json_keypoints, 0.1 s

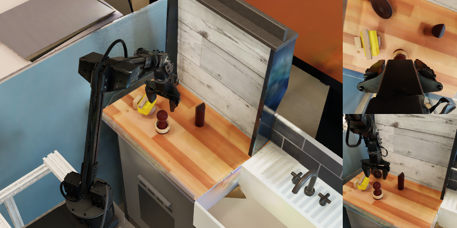R 326 161 103, 10 3 -99, 36 -93 0, 55. Camera -250 -575 1088, 42 52 -74, 77 -63 0
{"arm": {"points": [313.9, 156.8, 222.6, 312.7, 196.0, 103.2, 339.4, 126.0, 103.4]}}

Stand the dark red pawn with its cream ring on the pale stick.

{"arm": {"points": [311.4, 157.4, 215.6, 311.6, 197.9, 96.4, 338.6, 126.8, 96.5]}}
